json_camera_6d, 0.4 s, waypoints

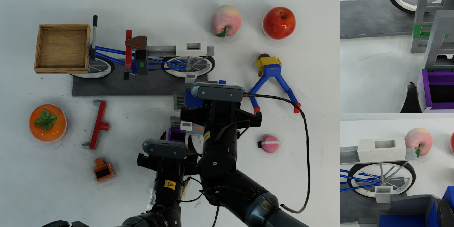R 100 -41 814, 12 -63 77, 99 9 -8, 14. L 15 58 929, 15 -66 74, 99 12 -9, 48. Camera 934, 0 -34 -94
{"right": {"position": [0.100, -0.041, 0.814], "rotation": [0.018, -0.773, -0.634, 0.993, 0.089, -0.081], "gripper": 0.014}, "left": {"position": [0.015, 0.058, 0.929], "rotation": [0.030, -0.744, -0.668, 0.988, 0.122, -0.092], "gripper": 0.048}}

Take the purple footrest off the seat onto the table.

{"right": {"position": [0.100, -0.039, 0.822], "rotation": [0.007, -0.794, -0.608, 0.993, 0.076, -0.087], "gripper": 0.000}, "left": {"position": [0.015, 0.058, 0.929], "rotation": [0.030, -0.744, -0.668, 0.988, 0.122, -0.092], "gripper": 0.027}}
